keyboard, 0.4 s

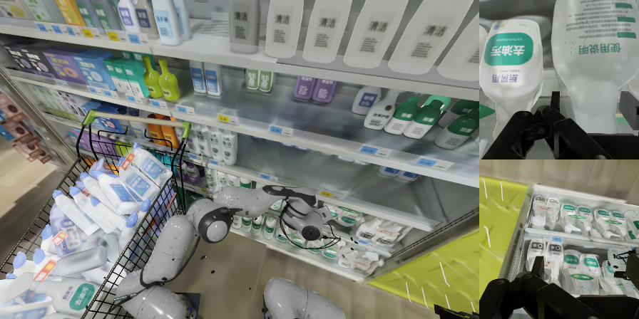R 577 680 56, 8 91 40, -98 0 18, 89. L 400 980 556, 36 60 71, -89 0 46, 68. Camera 1134, -1 73 68, 100 1 0

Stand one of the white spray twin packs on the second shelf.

L> a25 r21 s49 q1
